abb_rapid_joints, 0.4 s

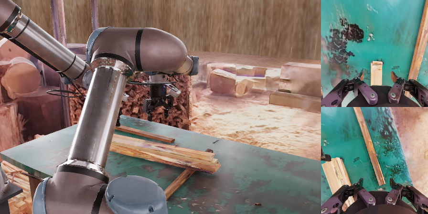R joints 112 -43 58 -106 -90 131, 686 104 103, 0 0 -100, 95 -31 0, 88. L joints 71 -78 119 -136 -100 68, 503 222 85, 1 -20 -98, 100 6 0, 88. Camera -405 -634 570, 79 53 -30, 55 -83 0
T_ROB_R: MoveAbsJ [111.5,-43.0,58.3,-105.7,-90.0,130.6], vmax, fine, tool0;
T_ROB_R: g_MoveTo 87.6;
T_ROB_L: MoveAbsJ [70.5,-77.9,119.1,-135.6,-100.3,67.5], vmax, fine, tool0;
T_ROB_L: g_MoveTo 87.6;

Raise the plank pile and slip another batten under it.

T_ROB_R: MoveAbsJ [117.1,-30.5,39.2,-99.1,-89.9,117.5], vmax, fine, tool0;
T_ROB_R: g_MoveTo 87.3;
T_ROB_L: g_MoveTo 87.4;
